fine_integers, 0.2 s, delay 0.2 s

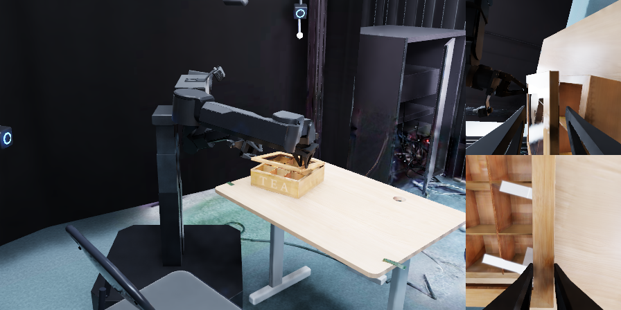R 542 -87 127, 8 13 -99, 80 -60 -1, 23. L 370 43 120, 43 -89 -18, -31 4 -95, 45. Base. Camera 256 -1772 785, 0 94 -34, 100 0 0
54240,-8718,12681,-27337,-13642,-1984,2324,37019,4323,11995,-8162,21773,-19347,4451,0,0,0

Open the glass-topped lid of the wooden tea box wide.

54384,-8512,13130,-27348,-13739,-2040,0,37652,3783,12274,-8436,21643,-19499,4432,0,0,1
